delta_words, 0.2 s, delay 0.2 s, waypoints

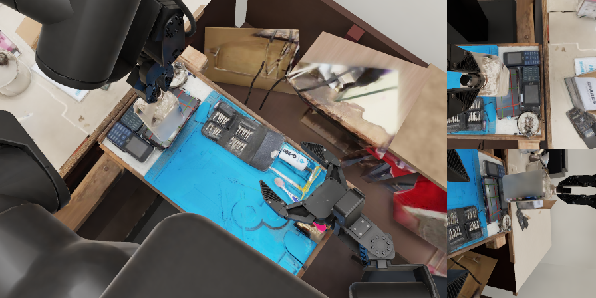R 109 708 117, -64 34 69, 74 0 68, 108. L -124 618 223, -12 99 -8, 62 14 77, 23. Camera 870, 0 98 18, 100 0 0

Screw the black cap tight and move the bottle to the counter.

R right 2 down 2 near 1 tipaway 0 L left 23 near 3 ccw 1 close 23
